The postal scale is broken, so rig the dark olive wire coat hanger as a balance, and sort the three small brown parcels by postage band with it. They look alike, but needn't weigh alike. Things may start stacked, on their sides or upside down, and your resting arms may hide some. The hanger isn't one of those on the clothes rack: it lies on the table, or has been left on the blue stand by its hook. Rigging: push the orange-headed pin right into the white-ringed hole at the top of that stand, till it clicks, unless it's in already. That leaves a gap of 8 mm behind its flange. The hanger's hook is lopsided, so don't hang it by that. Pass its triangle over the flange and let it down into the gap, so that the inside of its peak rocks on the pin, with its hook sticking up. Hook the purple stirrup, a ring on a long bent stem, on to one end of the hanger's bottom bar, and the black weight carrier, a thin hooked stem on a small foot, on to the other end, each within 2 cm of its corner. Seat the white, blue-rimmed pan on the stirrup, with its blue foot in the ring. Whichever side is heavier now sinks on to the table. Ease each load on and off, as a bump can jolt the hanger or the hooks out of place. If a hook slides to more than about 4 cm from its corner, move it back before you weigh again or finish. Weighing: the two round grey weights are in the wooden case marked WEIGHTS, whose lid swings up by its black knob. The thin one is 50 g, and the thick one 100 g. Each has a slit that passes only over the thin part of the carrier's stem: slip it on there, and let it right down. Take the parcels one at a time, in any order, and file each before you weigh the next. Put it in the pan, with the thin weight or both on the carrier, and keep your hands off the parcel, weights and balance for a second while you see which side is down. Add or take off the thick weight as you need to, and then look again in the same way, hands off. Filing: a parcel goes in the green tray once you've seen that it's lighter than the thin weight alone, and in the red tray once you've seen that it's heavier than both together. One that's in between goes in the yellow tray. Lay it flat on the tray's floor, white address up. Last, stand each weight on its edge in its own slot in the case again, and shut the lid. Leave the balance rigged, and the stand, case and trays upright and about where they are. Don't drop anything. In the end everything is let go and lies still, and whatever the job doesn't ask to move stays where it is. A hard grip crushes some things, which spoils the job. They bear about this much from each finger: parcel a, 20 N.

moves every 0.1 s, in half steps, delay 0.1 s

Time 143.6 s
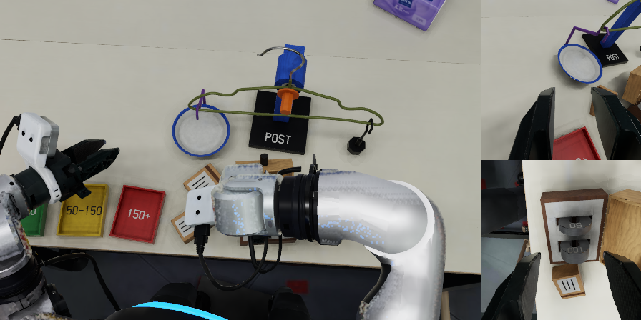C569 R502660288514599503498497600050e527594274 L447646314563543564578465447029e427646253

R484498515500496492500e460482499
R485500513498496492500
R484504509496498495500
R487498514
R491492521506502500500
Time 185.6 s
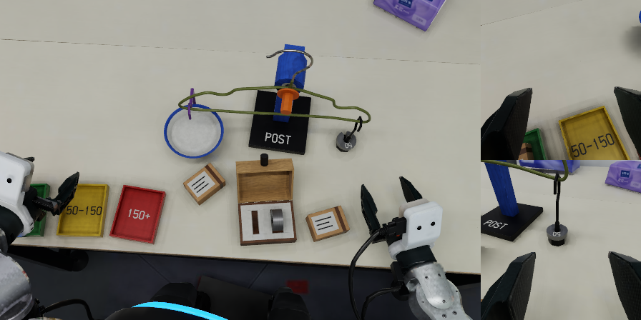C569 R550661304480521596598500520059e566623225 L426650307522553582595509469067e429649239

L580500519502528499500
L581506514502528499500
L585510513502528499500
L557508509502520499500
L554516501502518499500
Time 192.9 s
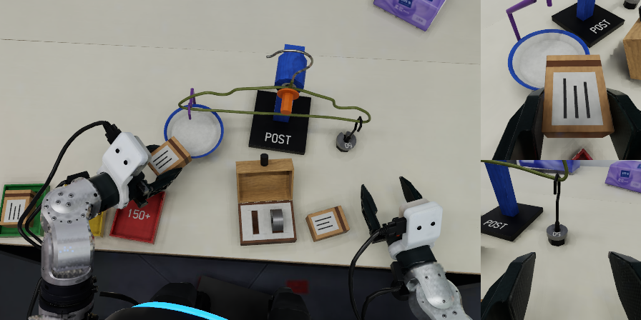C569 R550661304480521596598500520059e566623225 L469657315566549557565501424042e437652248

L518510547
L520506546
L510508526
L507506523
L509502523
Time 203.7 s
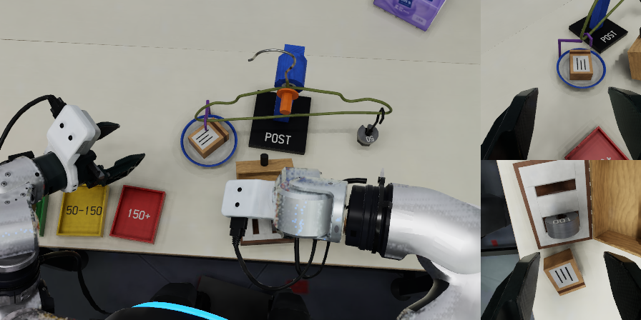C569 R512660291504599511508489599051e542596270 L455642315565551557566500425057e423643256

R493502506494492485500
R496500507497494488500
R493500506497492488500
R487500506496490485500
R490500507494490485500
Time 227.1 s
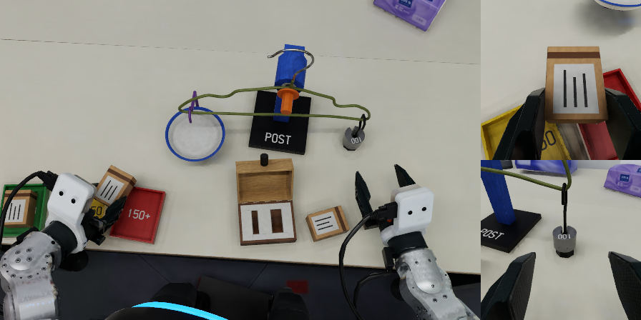C569 R548659309483521596598499518058e566623230 L444664302537558572588501453042e434649227

L453514480497464503500
L463510486497474503500
L465510485495474504500
L466510485495474504500
L466512483494472502500
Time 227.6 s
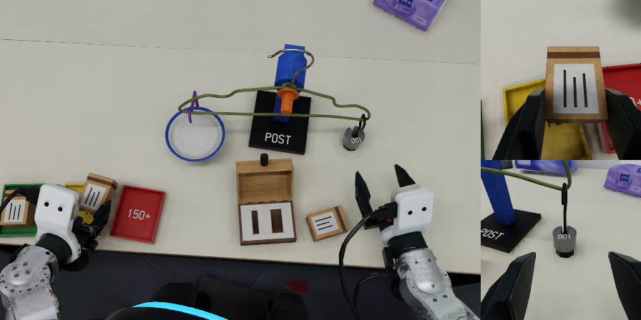C569 R548659309483521596598499518058e566623230 L436666300521559578597500474042e439649224

L476508488495482504500
L478506490495486504500
L480506489495486504500
L480508487497482503500
L478508488497482503500
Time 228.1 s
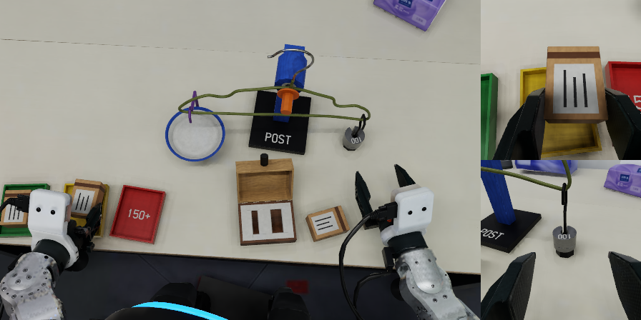C569 R548659309483521596598499518058e566623230 L432667298510561579599499488042e442650224

L480508487495482504500e505498495
L480506489495486504500
L491504490496494501500
L500502494
L498502494
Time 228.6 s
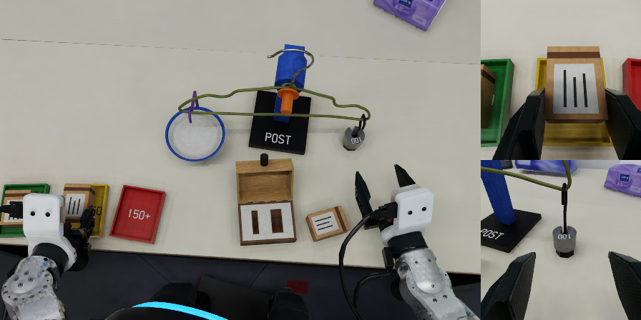C569 R548659309483521596598499518058e566623230 L428668297501562578600501498042e443650223

L499502496
L499502496
hold
hold
hold
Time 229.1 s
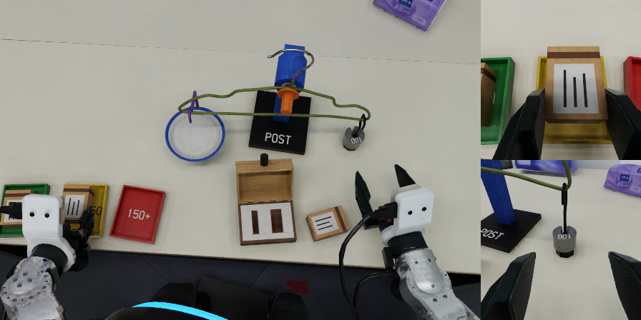C569 R548659309483521596598499518058e566623230 L428668296501563578600501498042e443650223

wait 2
L500508500
L499514498502500501500
L501520498
L500520500
L501512502
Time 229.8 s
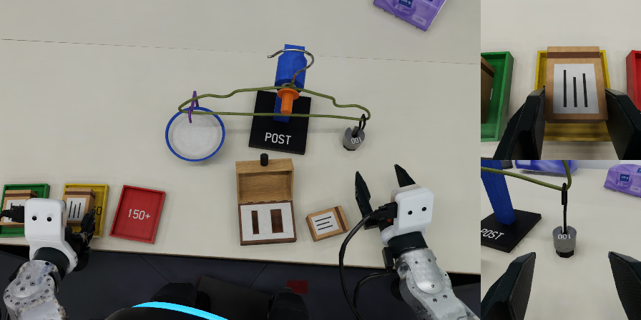C569 R548659309483521596598499518059e566623230 L428670296501562578600501498042e445649221

Re500500500 L501508502e500496494
L500510500
L502514499
L502512499
L502506499
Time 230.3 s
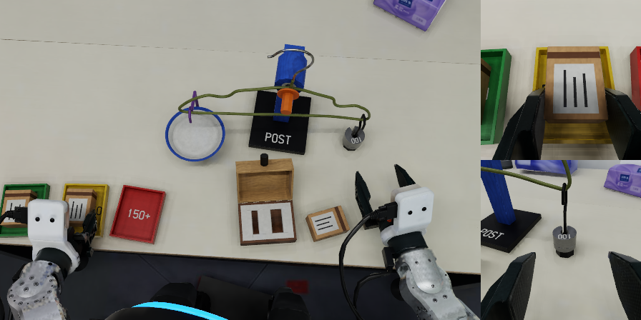C569 R548659309483521596598499518059e566623230 L428672296501562579600502498042e445649220

L500504500502500499514
L500502500500500500511
L499504498500498500507
L499504498
hold
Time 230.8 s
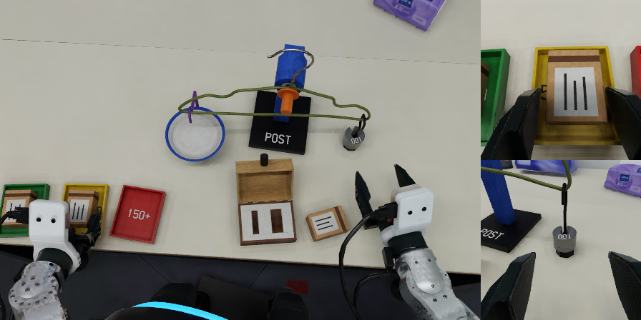C569 R548659309483521596598499518059e566623230 L428673296501561579600502497053e446649220

hold
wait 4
R523480485 L498480484
R544462471 L498458470
R560446462 L498440480495504489515
R556440463 L502436499492508479515
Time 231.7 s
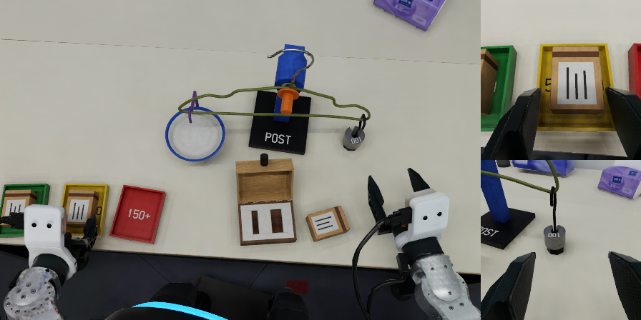C569 R553656306483522596598497518059e567618227 L427669293500562579600502498056e443647220

R559440465 L502440520486510466509
R559440465 L516444527482514457500
R539460476 L512452528481512456500e412470592
R518480491 L509464516478512459500
R504494499 L535462513487520460500
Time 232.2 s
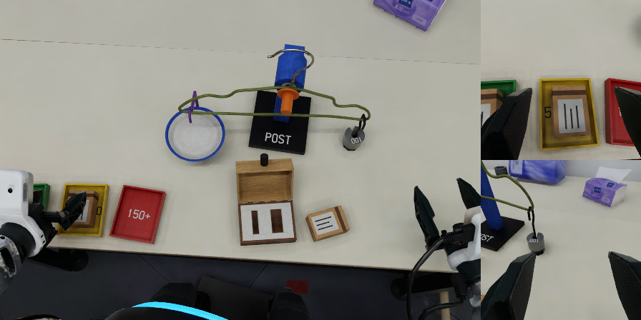C569 R564646299483522596598498518059e569607220 L427657299516566574599486491067e423644234

R506498498 L552460514494524464500
R506498498 L569474501504528476500
R506498498 L583484491508530485500e496492485
R504500499 L579492486512526492500e499494473
L580488490515528496500
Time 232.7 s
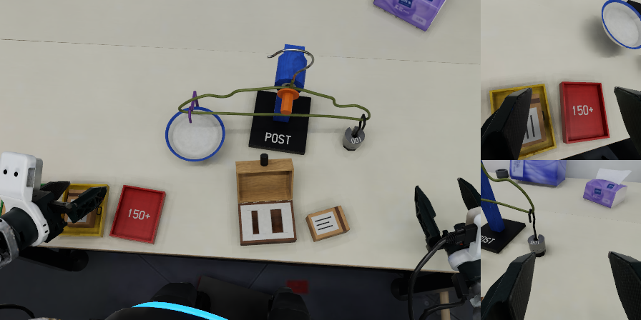C569 R564645299482521596598499518059e569606220 L439653300542564564591466475067e417640238

L587486492519528494500
L580492490516526499500
L579494486516526499500e504502491
L581496485516528499500e498496492
L579496486516526499500
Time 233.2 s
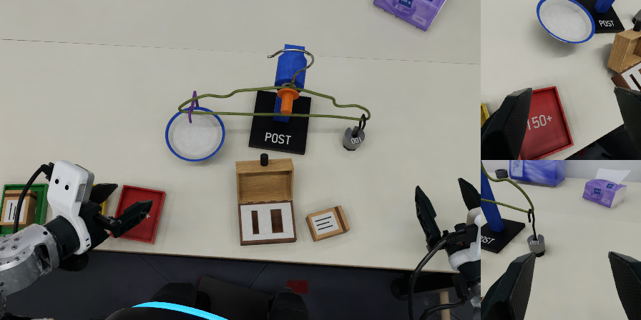C569 R564645299483521596598499518059e569606220 L457652297556556561582468453067e419642236

L582492489518528497500
L584496487516528498500
L579500486515526500500
L580500483515526500500e494496523
L582500483515528500500
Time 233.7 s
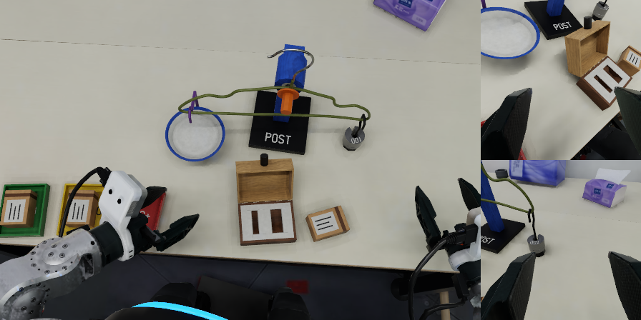C569 R564645299483521596598499518059e569606220 L475651294569549554571473435067e422644238

L584494482516528498500
L586498482516528499500
L584506482515528502500
L579510484514526504500e524510555
L574524489507524510500e528508563
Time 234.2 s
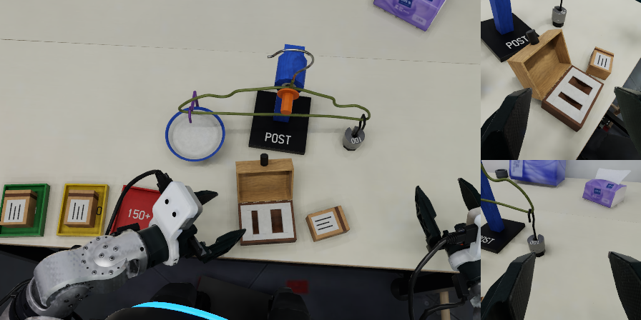C569 R564645299483521596598499518059e569606220 L491651290578543545557480420067e424646246

L573536492505524517500
L569540495505522517500
L563550496504520522500
L562552499503518524500
L559550502503518524500
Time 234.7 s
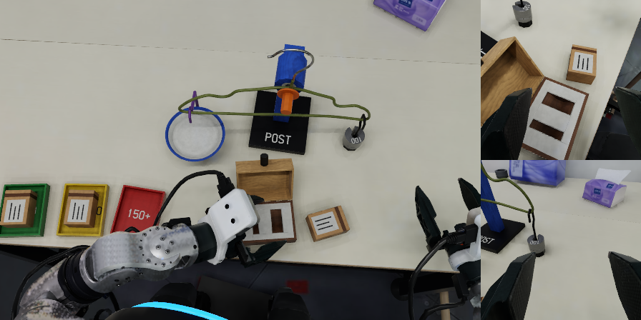C569 R564645299483521596598499518059e569606220 L507656288581548533542490410067e432648259

L536538502503512518500
L528532504502510516500
L531522506503508512500
L531518508503508510500
L525518507503508510500
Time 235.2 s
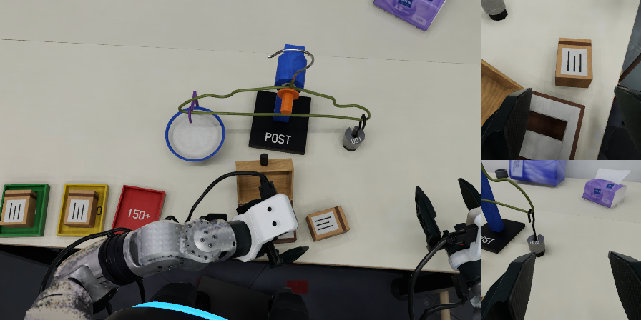C569 R564645299483521596598499518059e569606220 L518665288578558525533497406067e442647267

L521512509504506507500
L519506509504504505500
L517504510503504503500
L517502510503504503500
L517500510505504503500
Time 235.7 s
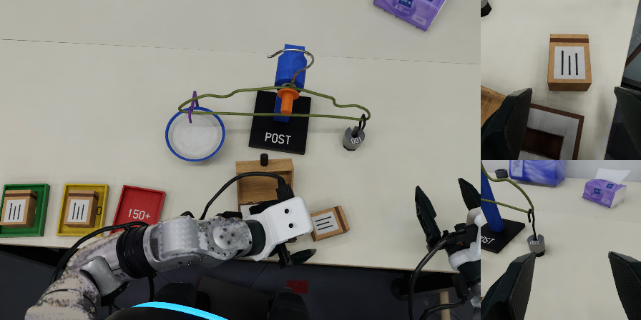C569 R564645299483521596598499518059e569606220 L521669288575562522529499404067e446647269

L515498510
L511496509
L507492510
L505490511
L505490511
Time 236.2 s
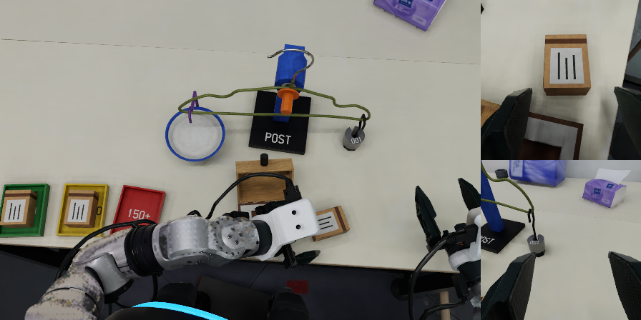C569 R564645299483521596598499518059e569606220 L523670288574563521527500404067e448646270

L505488511
L503490512
L503492510
L502494506
L501496504
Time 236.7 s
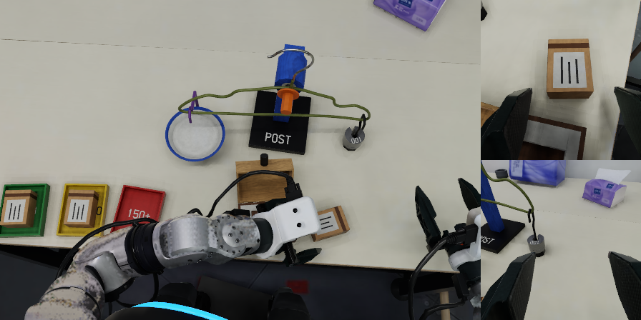C569 R564645299483521596598499518059e569606220 L524669289575563521527501404067e448646271

hold
hold
L514508504
L523516508
L527522509499502502500
L523520506
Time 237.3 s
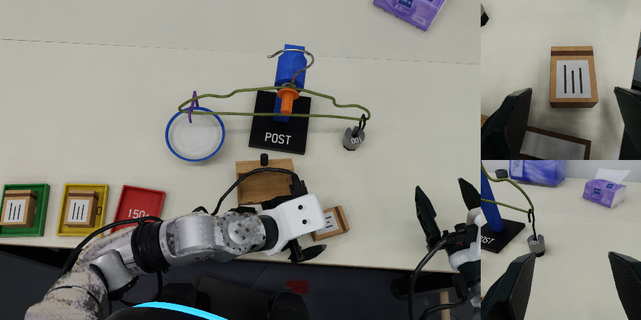C569 R564645299483521596598499518059e569606220 L526670290575562522527501404067e450646271

L518518505
L516516504
L514514504
L515512502
L513512502
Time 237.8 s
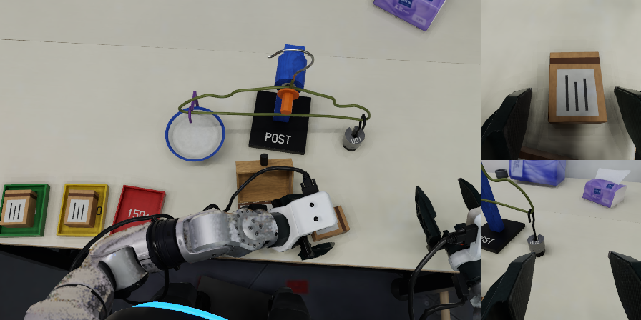C569 R564645299483521596598499518059e569606220 L530674291574563521527501404067e453645272

L513510502
L509506502
L506502498
L501500498502500499495
L501500498502500499495
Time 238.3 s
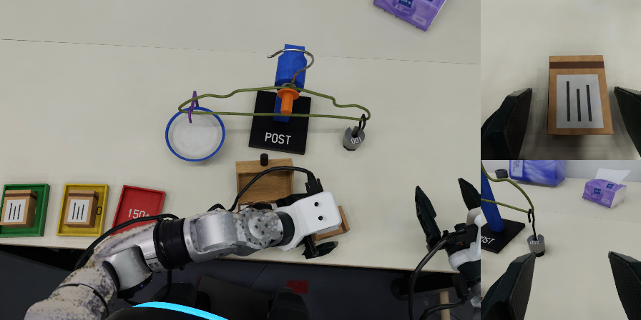C569 R564645299483521596598499518059e569606220 L531675292574563521527501404067e455645272

L501500498500502500492
L501500498499502498492
L501500498500502500492
L500500500500500500492
L499502498500500500492
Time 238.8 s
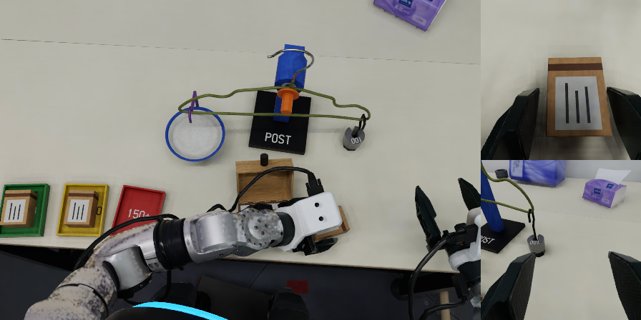C569 R564645299483521596598499518059e569606220 L532675292575563521526501404054e455645272

L499500498500500500492
L500500500500500500492
L500500500500500500492
L500500500500500500492
L500500500500500500492
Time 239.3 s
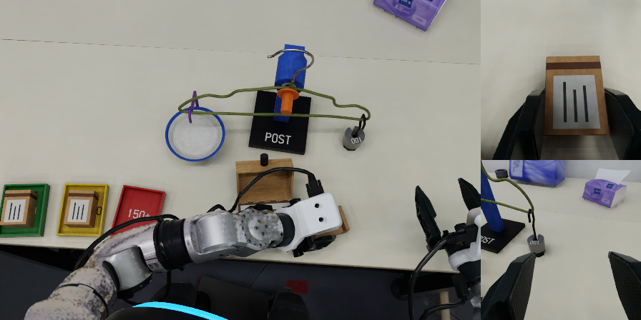C569 R564645299483521596598499518059e569606220 L532675291575563521526501403042e455645272

L500500500500500500495
L500500500500500500495
L500500500500500500506
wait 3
L498472501
L496446501500498500500
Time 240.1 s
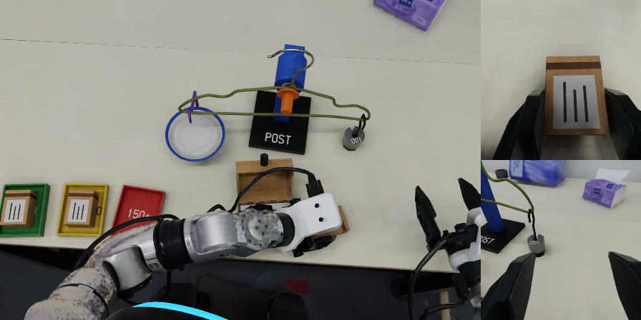C569 R564645299483521596598499518059e569606220 L531675291574563521526501403042e455645272

L470418511495486495500
L449402519491474490500
L422402526488466489500
L411406530487464489500
L413426529490466493500
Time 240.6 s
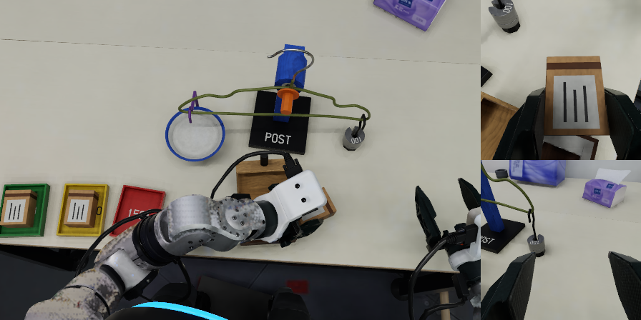C569 R564645299483521596598499518059e569606220 L521659296571563531542496409042e455646271

L419444523492472494500
L431456513492480494500
L432464511494480493500
L431472513495478495500
L433476513496478495500e380452516
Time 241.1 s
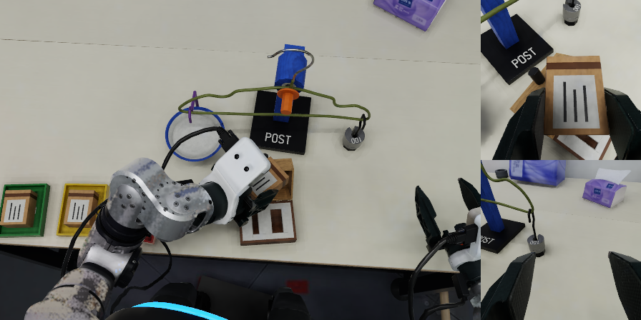C569 R564645299483521596598499518059e569606220 L502649303563563545563494422042e447644273

L434490515499480496500
L439500511498482494500
L437504518501480498500
L426510534507476504500e447492461
L428520531510480505500e452496456
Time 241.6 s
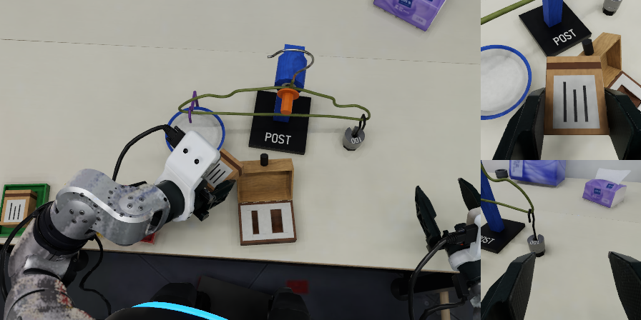C569 R564645299483521596598499518059e569606220 L488650305555564553573494432042e430639271

L424528534510480507500
L434526546512482505500
L435526558513482509500
L455514546510486507500
L481504551507490504500
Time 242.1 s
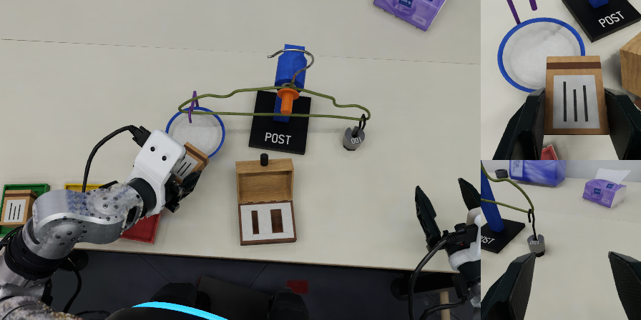C569 R564645299483521596598499518059e569606220 L474657311545565562580500441042e422640261

L505498553504496499500
L509500554
L506504544
L507502538
L505498532
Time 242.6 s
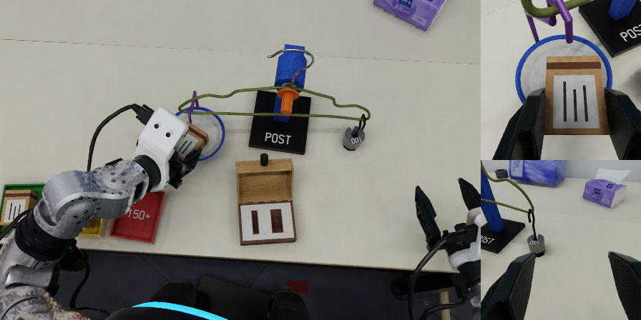C569 R564645299483521596598499518059e569606220 L474658321542564564582503443042e425639266

L504498528
L503496524
L503494524
L503494524
L503492524
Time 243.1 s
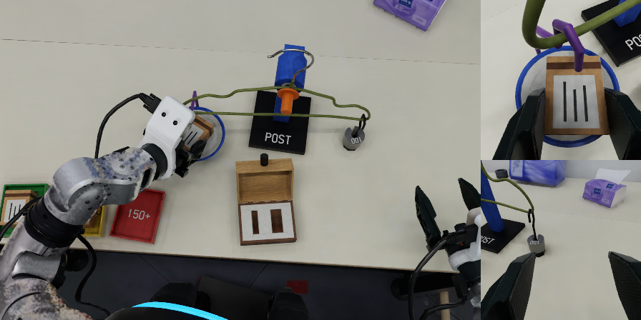C569 R564645299483521596598499518059e569606220 L476659325542564564582503443042e427638269

L502492520
L500492515
L497492511
L497490511
L496488509
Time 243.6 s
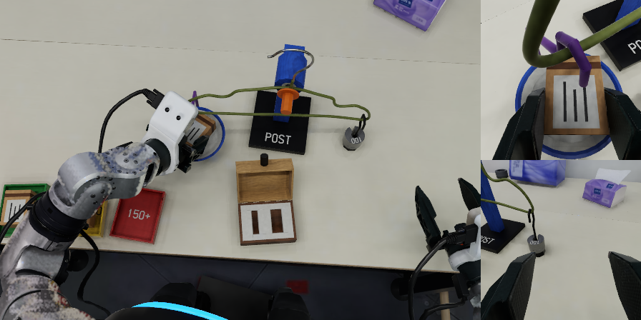C569 R564645299483521596598499518059e569606220 L476659327542565564582503443042e428638271

L496488509
L498490509
L498492507
L497496503
hold
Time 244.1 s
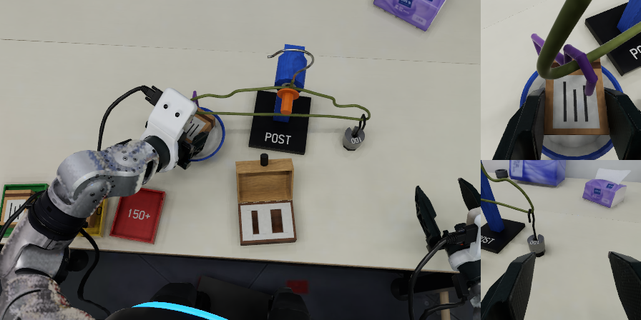C569 R564645299483521596598499518059e569606220 L476658328542563565583503444042e427637271

hold
hold
hold
L502516499501500498500
L504532499500500494500
L508542500
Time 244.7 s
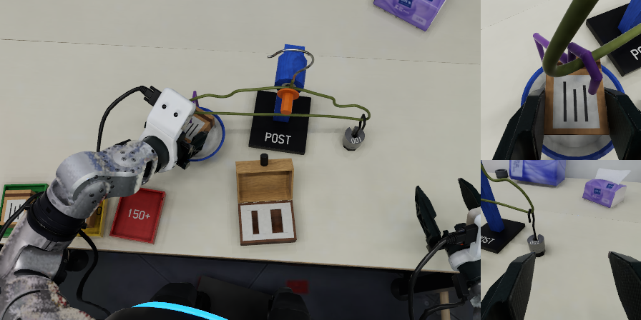C569 R564645299483521596598499518059e569606220 L476659328542563565583502444042e427638270

L511542501
L510526499
L503518497
L499512496498502501516
L499510496498500501516
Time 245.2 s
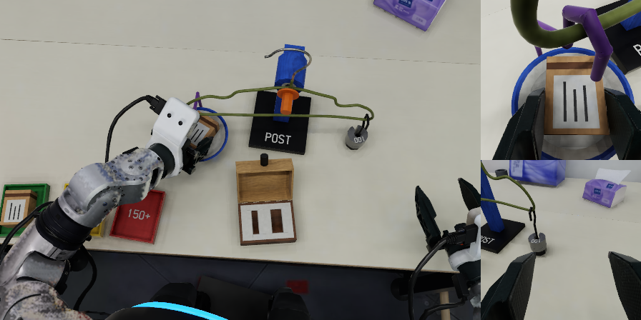C569 R564645299483521596598499518059e569606220 L478664328544561566583501444044e427640268

L498512494499500502511
L499510496
L499508496
L499504498
hold
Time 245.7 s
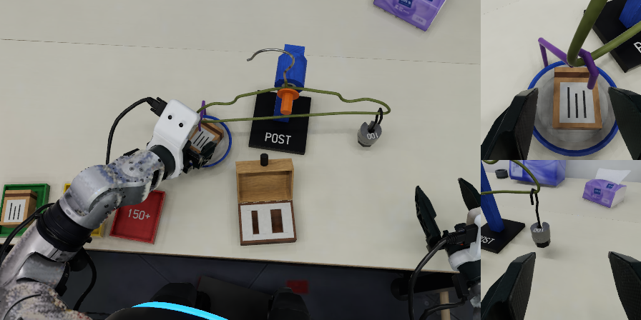C569 R564645299483521596598499518059e569606220 L478665328544561566583501444057e427640267

L496482499
L492464500
L493458498
L496466493
L488476479
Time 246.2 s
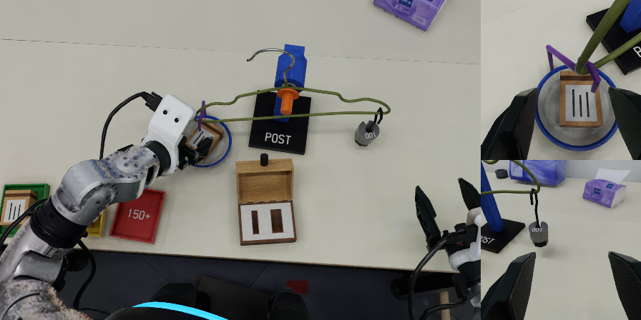C569 R564645299483521596598499518059e569606220 L476661328543561566583502445057e427639268

L481478470
L482480466
L491482477
L493484481
L491488484
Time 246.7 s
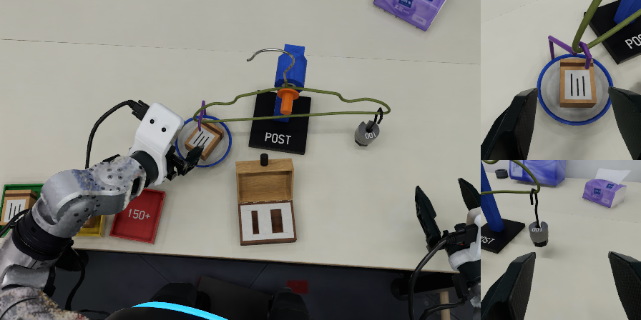C569 R564645299483521596598499518059e569606220 L473658323543561566583502444057e423638265

L489490482
L491490484
L491490484
L493492483
L494492485
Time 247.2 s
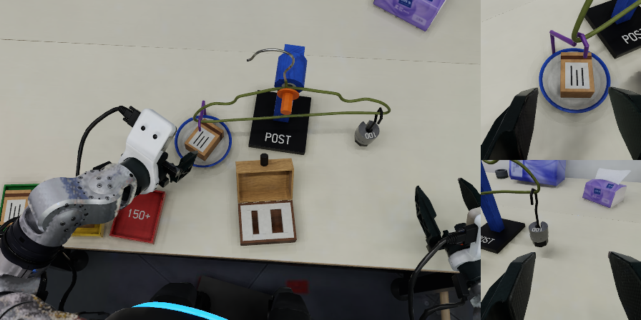C569 R564645299483521596598499518059e569606220 L471656319543561566583501444057e421638263

L495494489
L496496495
L499498496
hold
hold
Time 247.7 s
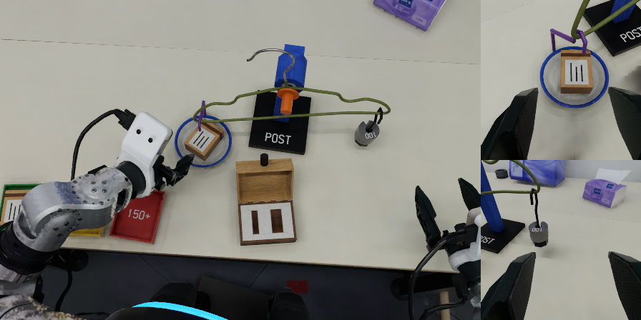C569 R564645299483521596598499518059e569606220 L470655318543561567583502444057e420638262

hold
hold
hold
hold
hold
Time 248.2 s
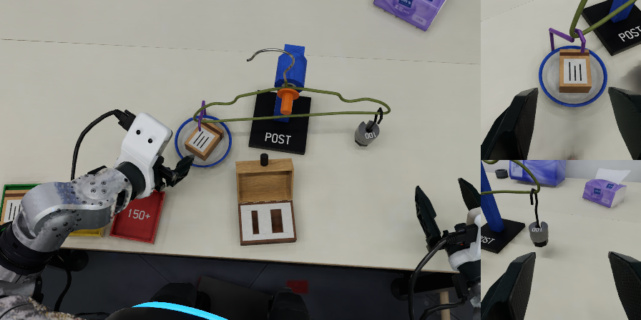C569 R564645299483521596598499518059e569606220 L470655318544561566583501444057e420638261

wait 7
L505520505503502497500
L510534507507502494500
L512540513511502495500
L508524512512500497500
L507518510510500497500
L509518508508500498500
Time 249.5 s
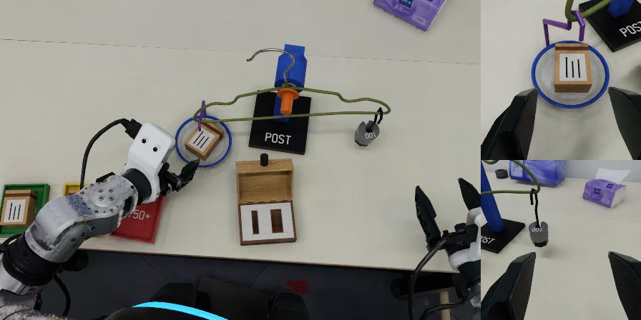C569 R564645299483521596598499518059e569606220 L471661318547557568582500443057e420640257

L509520508508502498500
L508518506506502498500
L506516507506502498500
L506516507506500498500
L505516505506500498500
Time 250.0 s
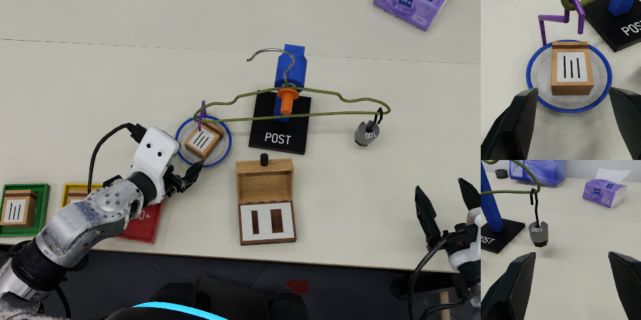C569 R564645299483521596598499518059e569606220 L473664319548554569582500443057e420641255

L505512505
L505506503
L502504501
hold
hold
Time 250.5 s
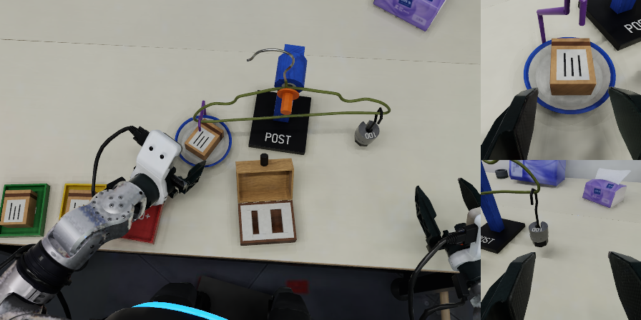C569 R564645299483521596598499518059e569606220 L473667320548552570582501443057e421642254

hold
hold
hold
hold
L510504512502500499500
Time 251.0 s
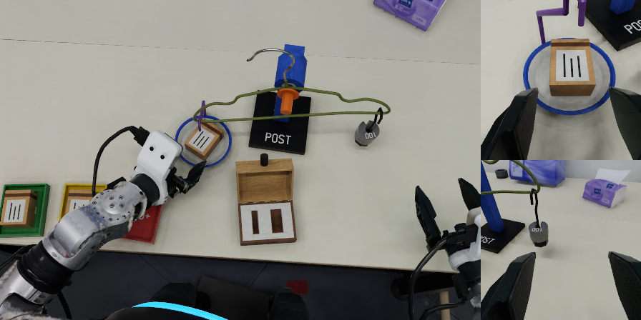C569 R564645299483521596598499518059e569606220 L473667320548552570582501443057e421642254

L520508526504500501500
L517506522
L512512520
L511512518
L512512521
